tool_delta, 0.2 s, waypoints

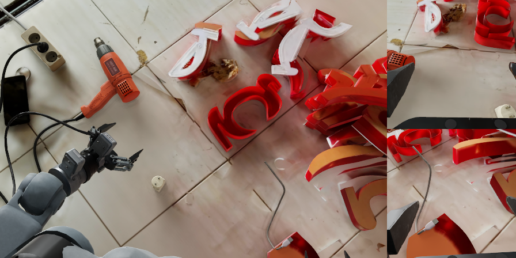R 332 1241 26, 1 59 81, 100 -3 0, 97. L -169 1219 321, 56 57 60, 72 2 -69, 101. Camera 1451, 0 96 27, 100 0 0

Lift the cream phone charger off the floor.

R501467517508499495499
